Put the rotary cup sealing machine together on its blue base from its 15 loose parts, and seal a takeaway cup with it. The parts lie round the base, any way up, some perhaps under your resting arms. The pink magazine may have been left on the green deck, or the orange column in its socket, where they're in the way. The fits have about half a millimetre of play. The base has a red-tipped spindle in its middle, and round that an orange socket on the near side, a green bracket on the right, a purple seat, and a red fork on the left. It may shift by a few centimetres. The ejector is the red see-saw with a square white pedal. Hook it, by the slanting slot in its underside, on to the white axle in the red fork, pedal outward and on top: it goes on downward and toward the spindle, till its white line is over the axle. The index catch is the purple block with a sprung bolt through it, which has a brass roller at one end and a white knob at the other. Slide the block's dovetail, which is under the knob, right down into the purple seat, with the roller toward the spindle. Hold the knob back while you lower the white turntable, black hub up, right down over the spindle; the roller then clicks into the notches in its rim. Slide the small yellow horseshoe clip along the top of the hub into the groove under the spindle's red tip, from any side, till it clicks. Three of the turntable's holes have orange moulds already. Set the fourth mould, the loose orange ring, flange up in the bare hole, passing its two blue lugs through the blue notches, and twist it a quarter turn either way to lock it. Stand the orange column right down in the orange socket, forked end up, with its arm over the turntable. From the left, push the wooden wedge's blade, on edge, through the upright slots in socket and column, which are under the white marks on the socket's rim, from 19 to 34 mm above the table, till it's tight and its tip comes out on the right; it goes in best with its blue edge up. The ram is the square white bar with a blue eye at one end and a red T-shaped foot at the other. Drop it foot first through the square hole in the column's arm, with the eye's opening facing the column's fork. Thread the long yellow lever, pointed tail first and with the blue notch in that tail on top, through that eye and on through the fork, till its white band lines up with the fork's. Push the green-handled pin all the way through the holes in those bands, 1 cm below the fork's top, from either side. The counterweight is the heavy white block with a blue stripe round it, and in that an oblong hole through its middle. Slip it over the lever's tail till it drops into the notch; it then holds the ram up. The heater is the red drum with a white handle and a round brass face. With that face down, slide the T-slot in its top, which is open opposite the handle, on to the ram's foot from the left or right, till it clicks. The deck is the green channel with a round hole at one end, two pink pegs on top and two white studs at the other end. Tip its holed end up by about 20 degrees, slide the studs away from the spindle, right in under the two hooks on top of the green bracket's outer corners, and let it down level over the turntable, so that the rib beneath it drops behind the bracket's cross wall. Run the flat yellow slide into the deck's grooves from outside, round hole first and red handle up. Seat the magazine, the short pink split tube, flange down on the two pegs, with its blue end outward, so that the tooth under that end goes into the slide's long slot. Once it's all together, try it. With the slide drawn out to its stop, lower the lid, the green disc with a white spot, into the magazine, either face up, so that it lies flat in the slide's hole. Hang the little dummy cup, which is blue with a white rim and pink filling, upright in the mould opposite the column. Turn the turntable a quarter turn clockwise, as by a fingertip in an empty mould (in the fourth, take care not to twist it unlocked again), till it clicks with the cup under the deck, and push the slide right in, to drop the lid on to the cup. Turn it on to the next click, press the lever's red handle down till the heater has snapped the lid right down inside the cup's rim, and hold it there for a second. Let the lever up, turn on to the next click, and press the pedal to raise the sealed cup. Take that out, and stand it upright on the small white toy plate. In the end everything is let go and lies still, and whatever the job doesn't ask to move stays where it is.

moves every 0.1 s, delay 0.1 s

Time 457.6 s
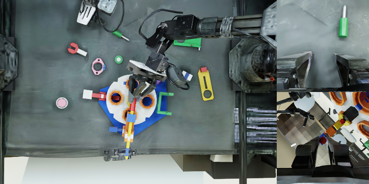C587 R505671246459524412566575490016 L484710325547586481543497590040

L504506476497506503500
L504506477497505503500
L503506479497505503500
L502505482497504502500
L502506482497505503500
L502505481497505503500
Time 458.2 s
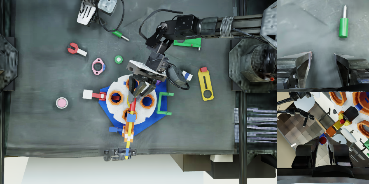C587 R505671246459524412566575490016 L484710325547586481542497591040

L503505480497505502500
L503506480497505503500
L503506480497505503500
L504505479498505502500
L504505479498505502500
L504506479497505503500
L503506479498506503500
L504506479498506503500
L503506479498506503500
L504506479498506503500
L504506479498506503500
L504506479498506503500
L504505479498506502500
L504505479498506502500
L504505479498506502500
L504506479498506503500
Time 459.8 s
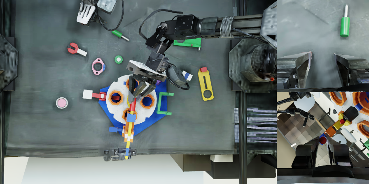C587 R505671246459524412566575490016 L484710326548586481541497591040

L503506479497506503500
L504505479497505503500
L504505479498505502500
L504505479498506502500
L503506478497506503500
L503506478497506503500
L504505479497505503500
L504506479498505503500
L504505479498506502500
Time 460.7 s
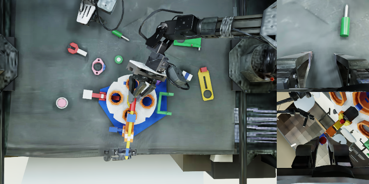C587 R505671246459524412566575490016 L484710326548586481541497591040

L504505478498506502500
L504505479498506502500
L503506478497506503500
L503506478497506503500
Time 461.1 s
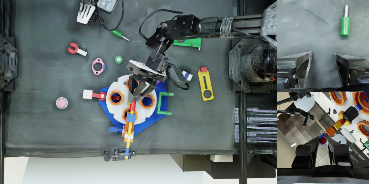C587 R505671246459524412566575490016 L484710326548586481541497591040

L504505479498506503500
L504505479498505502500
L504506479497506503500
L503505479497506503500
L504505479497506502500
L504505479498505502500
L504506479498505503500
L500500500500500500500
hold
L500501496
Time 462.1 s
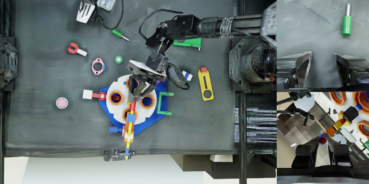C587 R505671246459524412566575490016 L483710330549586484538495592040

L504501484498504501500
L508501477498506501500
L507501477498506501500
L507505477498506501500
L507509477498506501500
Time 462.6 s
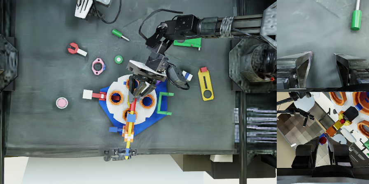C587 R505671246459524412566575490016 L482710331550586486537494593040

L507512477497506502500
L506515476497505503500
L505515475497506503500
L505513475497506503500
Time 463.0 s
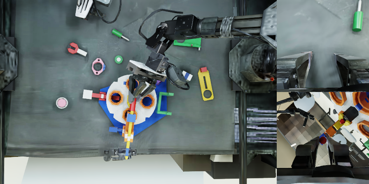C587 R505671246459524412566575490016 L483710332551585486536494593040

L505513474497507503500
L504513474497507504500
L504514474497507504500
L503514474497506504500
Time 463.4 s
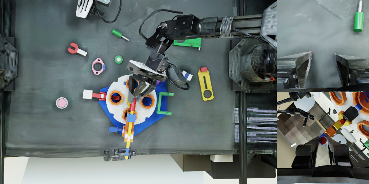C587 R505671246459524412566575490016 L483710332552584487535493593040

L504513475497506504500
L502514478497506504500
L501513480497505504500
L501514481497505504500
L500514483497504504500
L500514483497504504500
L500514483497504504500
L500514483497504504500
L500514483497504504500
L500514483497504504500
L500513483497504504500
L500513483497504504500
L500514483497504504500
L500513483497505504500
L500513483497504504500
L500514483497504504500
L500513483497504504500
L500514483497504504500
L500514483497504504500
L500513483497504504500
L500514483497504504500
L500514483497505504500
L500514483497504504500
L499514482497504504500
L500514483497504504500
L499514483497504504500
L500514482497505504500
L500513482497505504500
L500513482497505504500
L500513482497505504500
L500514482497505504500
L500513483497505504500
L500513482497505504500
L500514482497505504500
L500513482497505504500
L500513482497505504500
L500514482497505504500
L500513482497505504500
L500513482497505504500
L500513483497505504500
L500500500500500500500
hold
L500502496
L505503483498504501500
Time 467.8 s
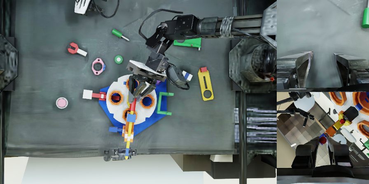C587 R505671246459524412566575490016 L481710337553584490531491595040

L508503478497506501500
L508503478498506501500
L508507478497506501500
L508510477497506502500
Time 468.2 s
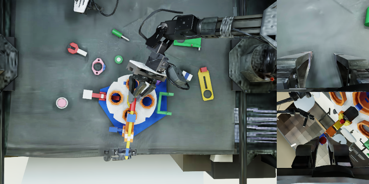C587 R505671246459524412566575490016 L481710338553584491530490595040

L508513477497506502500
L507516476497506502500
L507516475497506503500
L506515475497506503500
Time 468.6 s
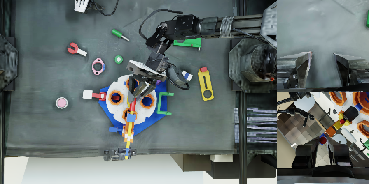C587 R505671246459524412566575490016 L481709338555583492530490595040

L505514475496506503500
L505515474496506504500
L504515474496506504500
L504514475497507504500
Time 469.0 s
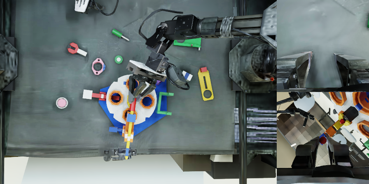C587 R505671246459524412566575490016 L482709339556583492529490595040

L503515477496506504500
L501515480496505504500
L500515482496504504500
L499515484496504504500
L499515485496503504500
L498515486497503504500
L498515486497503504500
L498516486497504504500
L498514486497504504500
L499514486497504504500
L498515485497504504500
L498515485497504504500
L498515485497504504500
L499514486497504504500
L499515486497504504500
L498515485497504504500
L498515485497504504500
L498515485497504504500
L499515485497504504500
L499515486497504504500
L499515486497504504500
L498515485497504504500
L498515485497504504500
L498515484497504504500
L499515485497504504500
L499514485497504504500
L499515485497504504500
L499515485497504504500
L499515485497504504500
L498515484497504504500
L498515485497504504500
L499515485497504504500
L499515485497504504500
L499515485497504504500
L498515484497504504500
L499515485497504504500
L499515485497504504500
L499515484497505504500
L498515484497504504500
L498515485497504504500
L499515485497505504500
L499514485497505504500
L499515484497505504500
L500500500500500500500
hold
L501502496
L507502484498504501500
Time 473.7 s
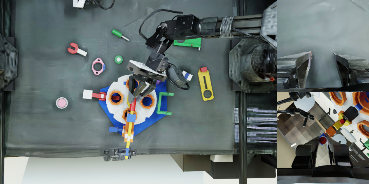C587 R505671246459524412566575490016 L479709345556583497523488597040

L510502478498506501500
L511503477498506501500
L511488478498506501500
L511475476497507501500
L512464472498508500500
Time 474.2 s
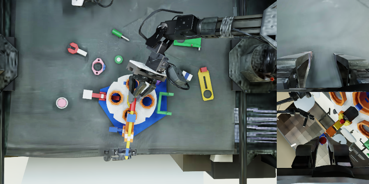C587 R505671246459524412566575490016 L478707345555584497523489597040

L513459469499509499500
L511460458500511498500
L509462446500513498500
L506470437499514498500
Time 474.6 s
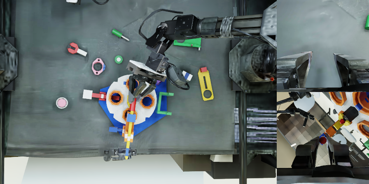C587 R505671246459524412566575490016 L477696341556583496525487596040

L503476436498514499500
L502482443498512499500
L499484443498512499500
L497485441498513500500
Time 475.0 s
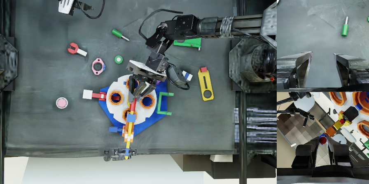C587 R505671246459524412566575490016 L475687329558581493533484593040

L497487443497513500500
L494489443497513500500
L490489442498513500500
L491490445498513500500
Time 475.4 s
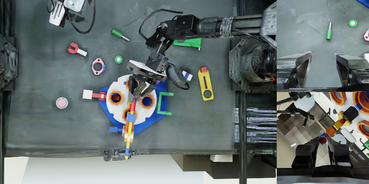C587 R505671246459524412566575490016 L471682317559580489540483590040

L489493445498513500500
L485494445498513501500
L485495447497512501500
L483497447497513501500
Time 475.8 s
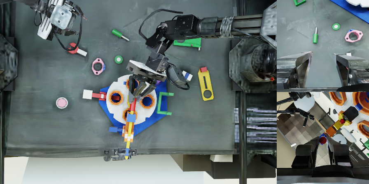C587 R505671246459524412566575490016 L466678306561578485546480586040

L480499447498514501500
L481500450498513501500
L478502451497513501500
L474504451497514502500
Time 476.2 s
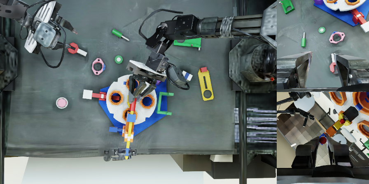C587 R505671246459524412566575490016 L459676295561577481553478582040

L476504454497514502500
L475507455498514502500
L475508458498513502500
L476508461498512503500
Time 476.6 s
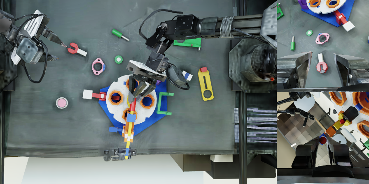C587 R505671246459524412566575490016 L451675286562575476559476577040

L483508468497510504500
L485508472497510504500
L485508475497509504500
L485508476497509504500
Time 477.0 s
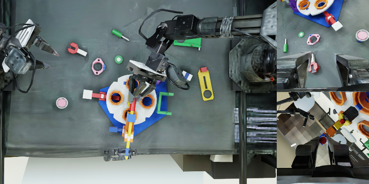C587 R505671246459524412566575490016 L445676280561574474562475574040

L490506479498508504500
L493506483498506504500
L495506486497505504500
L496506489497504505500
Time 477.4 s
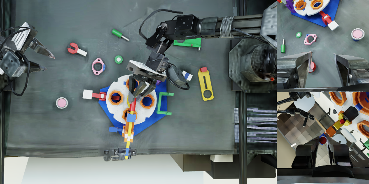C587 R505671246459524412566575490016 L443677279562574473563474573040

L497506490497503505500
L498506491497503505500
L498505491497503504500
L498505492497502505500
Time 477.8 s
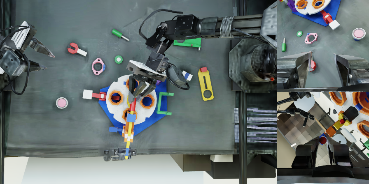C587 R505671246459524412566575490016 L443677280562574474562474574040

L498505492497502505500
L498506492497503505500
L498505491497503504500
L498505489497504504500
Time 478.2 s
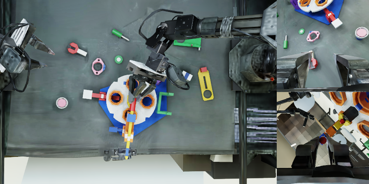C587 R505671246459524412566575490016 L443677282563574476559474576040

L498505486497505504500
L498505486497506504500
L498505486497506504500
L498505486497506505500
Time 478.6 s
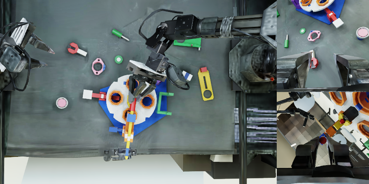C587 R505671246459524412566575490016 L443677282563574477559474576040

L498505486497505505500
L498505486497505505500
L498505486497505504500
L499505485497506504500
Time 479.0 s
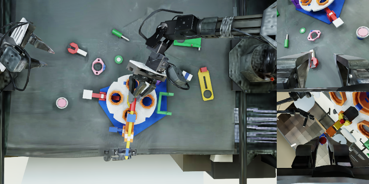C587 R505671246459524412566575490016 L443677282563574477559474577040

L498505485497506505500
L498505485497506505500
L498505485497506505500
L499505485497506504500
L499505487497505504500
L499504489497504504500
L499505490497503505500
L498506491496503505500
L498505492497503505500
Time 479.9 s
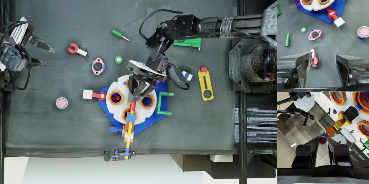C587 R505671246459524412566575490016 L443677283563574478558474577040

L498505492497502505500
L499505492497503504500
L500505492497503504500
L500504492496502504500
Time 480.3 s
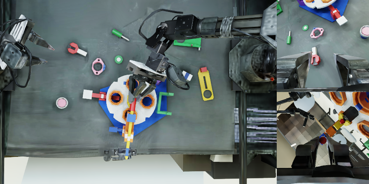C587 R505671246459524412566575490016 L442677285564574480555474580040

L499504491496503504500
L499505491497503504500
L500504492497503504500
L499505491497503504500
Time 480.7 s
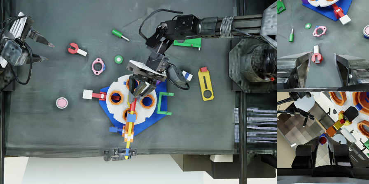C587 R505671246459524412566575490016 L442677287565574482553474581040

L499505491497503504500
L500505490497504504500
L499505488497504504500
L500505488496505504500
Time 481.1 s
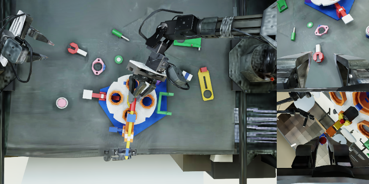C587 R505671246459524412566575490016 L442677288565574483551474582040

L500505487496505504500
L499506486496505505500
L499505485496505505500
L499505485497506505500
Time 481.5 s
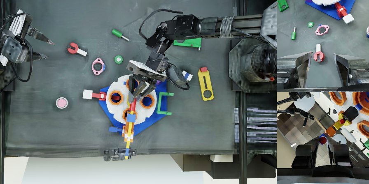C587 R505671246459524412566575490016 L442677289565574484550474582040

L500505485497506504500
L500504485497506504500
L501504485496506504500
L501504485496506504500
L500504484496506504500
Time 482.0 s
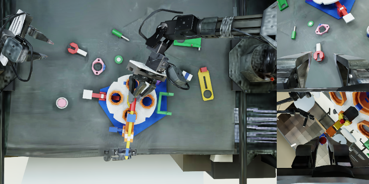C587 R505671246459524412566575490016 L442677289565574484550474583040

L500504485497506504500
L500504485497506504500
L500504485497506504500
L500504485497506503500
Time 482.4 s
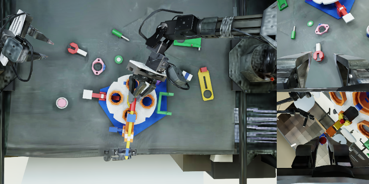C587 R505671246459524412566575490016 L442677289565574484550474583040

L500504485496506504500
L501504485496506504500
L500504485497506504500
L500504486497506503500
L501503486497506503500
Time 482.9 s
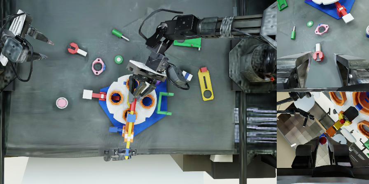C587 R505671246459524412566575490016 L442677288565574483550474582040

L500504485497505504500
L500504486497505504500
L500504485497506504500
L500504485496506504500
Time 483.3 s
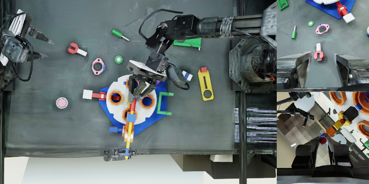C587 R505671246459524412566575490016 L442677289565574484550474583040

L500504484496506504500
L500504484496506504500
L500504485497506504500
L501504485497506504500
L500504485497506504500
L500504485497506504500
L500504485496506504500
L505503488496505504500
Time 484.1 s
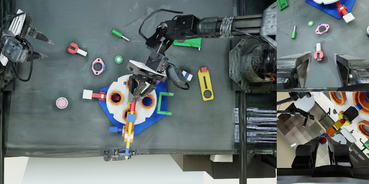C587 R505671246459524412566575490016 L442677289565574484550474583040

L515503495495504507500
L530503507494502510500
L542505517493501511500
L547511523493499512500
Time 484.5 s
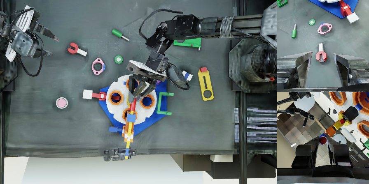C587 R505671246459524412566575490016 L448678293561578483550480584040

L544515521494499511500
L534514510495501508500
L520509497496504505500
L511504490497505503500
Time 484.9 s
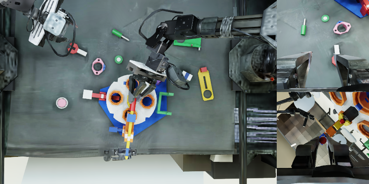C587 R505671246459524412566575490016 L459683304554583482546489588040

L507501486497505502500
L507500485498505502500
L507500484498505502500
L507500484498506502500
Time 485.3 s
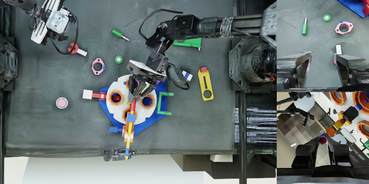C587 R505671246459524412566575490016 L460683304553583482546489588040

L507500484498506502500
L506501484497506502500
L507500483497506502500
L506501484497505502500
L506501484498505502500
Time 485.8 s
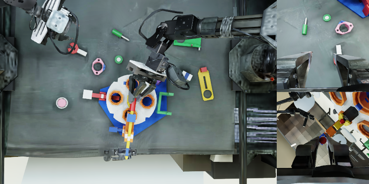C587 R505671246459524412566575490016 L460683304553583482546489588040

L506501484498505502500
L506501484498505502500
L506501483497506502500
L506501483497506502500
L506501483497506502500
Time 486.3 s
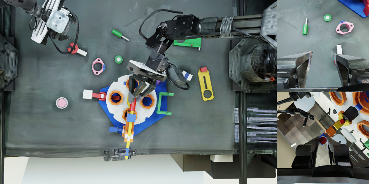C587 R505671246459524412566575490016 L460683304553583482546489588040

L506501484498506502500
L506500484498505502500
L506501484498505502500
L506501484498505502500
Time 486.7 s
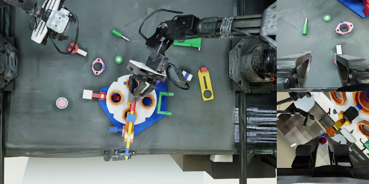C587 R505671246459524412566575490016 L460683304553583483546489588040

L506501483497506502500
L506501483497506502500
L506501483497505502500
L506500483498506502500
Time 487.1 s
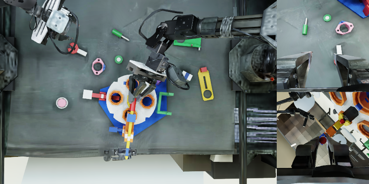C587 R505671246459524412566575490016 L460683304553583482546489588040

L506500484498506502500
L506501484498506502500
L506501483497505502500
L506501484497505502500
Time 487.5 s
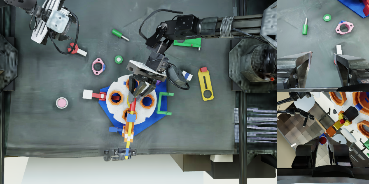C587 R505671246459524412566575490016 L460683304553583482546489588040

L506501484498505502500
L506501483498506502500
L506501483497506502500
L506501483497506502500
